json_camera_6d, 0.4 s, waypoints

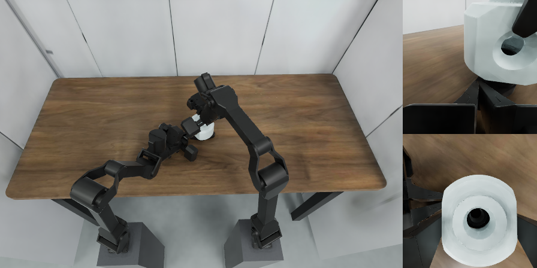R 1 -39 890, -25 26 93, 79 -50 36, 68. L -46 -1 946, 64 -45 62, 75 56 -36, 0. Camera 819, 0 -54 -84
{"right": {"position": [0.001, -0.039, 0.890], "rotation": [-0.563, -0.823, 0.078, 0.786, -0.505, 0.356], "gripper": 0.068}, "left": {"position": [-0.046, -0.001, 0.946], "rotation": [0.181, -0.694, -0.697, 0.746, 0.559, -0.362], "gripper": 0.000}}

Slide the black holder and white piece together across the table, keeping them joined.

{"right": {"position": [0.015, -0.036, 0.884], "rotation": [-0.563, -0.823, 0.078, 0.786, -0.505, 0.356], "gripper": 0.027}, "left": {"position": [-0.062, 0.009, 0.930], "rotation": [0.185, -0.696, -0.694, 0.747, 0.559, -0.361], "gripper": 0.000}}
